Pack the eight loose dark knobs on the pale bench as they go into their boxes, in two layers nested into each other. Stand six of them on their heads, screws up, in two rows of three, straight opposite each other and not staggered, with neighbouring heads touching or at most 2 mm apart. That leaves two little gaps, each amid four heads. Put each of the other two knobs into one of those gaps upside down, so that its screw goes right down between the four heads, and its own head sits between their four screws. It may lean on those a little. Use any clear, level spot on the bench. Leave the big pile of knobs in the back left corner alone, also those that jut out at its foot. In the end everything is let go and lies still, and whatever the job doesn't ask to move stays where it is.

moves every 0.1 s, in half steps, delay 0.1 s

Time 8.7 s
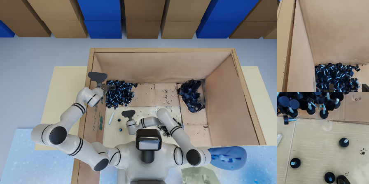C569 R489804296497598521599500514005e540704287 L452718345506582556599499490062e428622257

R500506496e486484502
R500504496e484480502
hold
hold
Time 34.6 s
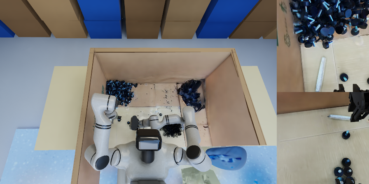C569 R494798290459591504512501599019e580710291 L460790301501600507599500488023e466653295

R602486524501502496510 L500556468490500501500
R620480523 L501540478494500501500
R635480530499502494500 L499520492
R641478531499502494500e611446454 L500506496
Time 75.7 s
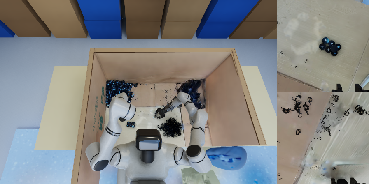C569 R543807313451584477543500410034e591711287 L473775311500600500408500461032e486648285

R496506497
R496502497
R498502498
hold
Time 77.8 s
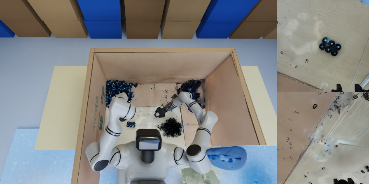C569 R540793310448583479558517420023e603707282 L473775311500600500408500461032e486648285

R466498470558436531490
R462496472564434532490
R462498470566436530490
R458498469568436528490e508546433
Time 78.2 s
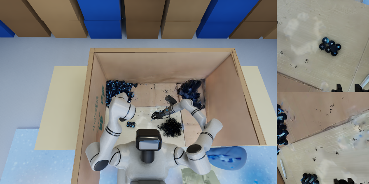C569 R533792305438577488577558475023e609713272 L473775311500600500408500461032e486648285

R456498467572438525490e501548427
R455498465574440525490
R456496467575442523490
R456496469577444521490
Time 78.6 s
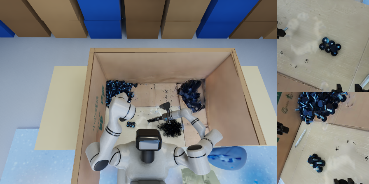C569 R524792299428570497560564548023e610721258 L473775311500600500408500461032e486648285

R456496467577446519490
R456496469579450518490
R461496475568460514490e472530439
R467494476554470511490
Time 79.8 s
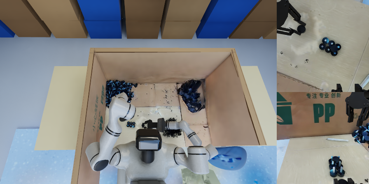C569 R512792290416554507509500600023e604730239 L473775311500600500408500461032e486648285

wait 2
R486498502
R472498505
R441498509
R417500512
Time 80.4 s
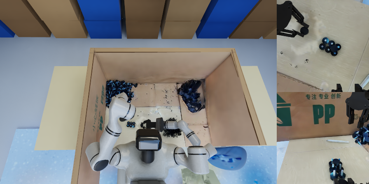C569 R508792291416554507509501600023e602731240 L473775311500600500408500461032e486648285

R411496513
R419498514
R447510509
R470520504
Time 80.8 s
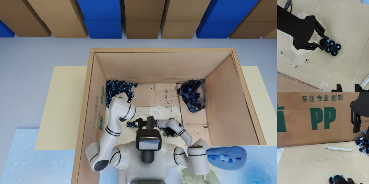C569 R492792293416554507509500600023e594734246 L473775311500600500408500461032e486648285

R492532501
R496530500
R498522500e504496514
R498512502e510494517
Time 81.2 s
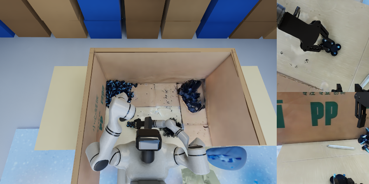C569 R489798293416554507508500600023e590735247 L473775311500600500408500461032e486648285

R504508503
R506506501
R502504500
R502504502
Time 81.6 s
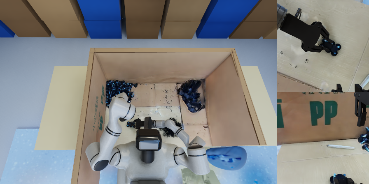C569 R489799293416554507508500600023e591735249 L473775311500600500408500461032e486648285

hold
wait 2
R502502500
R504504500
R504506500
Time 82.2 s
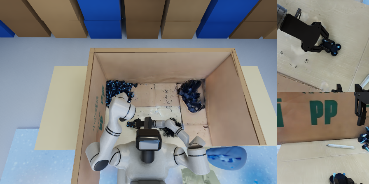C569 R489799293416554507508500600023e591735249 L473775311500600500408500461032e486648285

R502508500
R500506500e509494511
R498504498e510494513
R504506501
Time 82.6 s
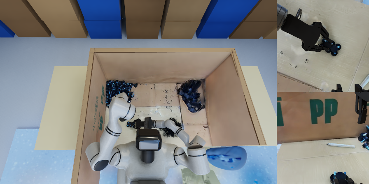C569 R489800293416554507509500600023e592735250 L473775311500600500408500461032e486648285

R504508501
hold
hold
hold
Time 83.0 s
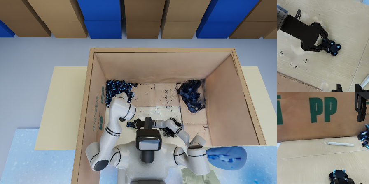C569 R490801293416554507509500600023e592734251 L473775311500600500408500461032e486648285

hold
R498498498500500498514
R498498498500500498513
R500498500502500500511
R502500502
R502496502e511492511
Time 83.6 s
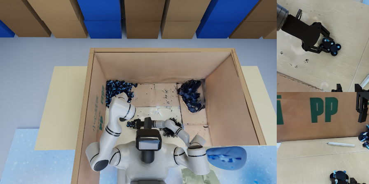C569 R490801293416555507508499600034e592734251 L473775311500600500408500461032e486648285

R500492500e514490514
R500486502
R500482500
R506480499
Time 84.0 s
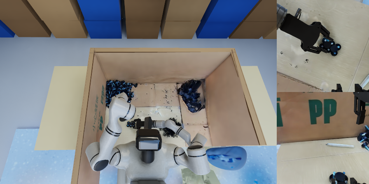C569 R490799293416554508509500600035e595733252 L473775311500600500408500461032e486648285

R510480499
R530466500
R546450498
R561444501
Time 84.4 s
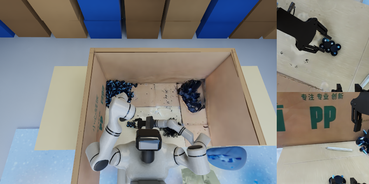C569 R493792293416554508509500600035e600730253 L473775311500600500408500461032e486648285

R564444500
R550460500
R534476498
R514488496
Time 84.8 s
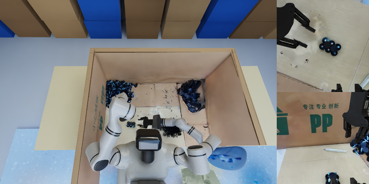C569 R504782294416554508509499600035e610724251 L473775311500600500408500461032e486648285

R504496500
hold
hold
hold
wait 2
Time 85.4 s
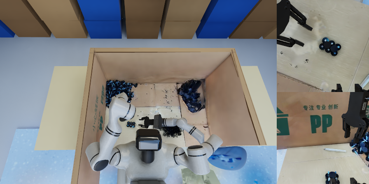C569 R505781294417555508509500600035e611722251 L473775311500600500408500461032e486648285

hold
hold
hold
hold
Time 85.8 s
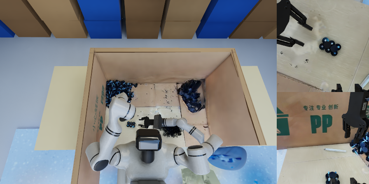C569 R505781294417555508509500600035e611722251 L473775311500600500408500461032e486648285

hold
hold
hold
hold
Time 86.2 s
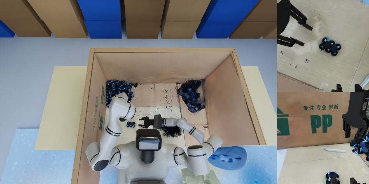C569 R505781294417555508509500600035e611722251 L473775311500600500408500461032e486648285

done
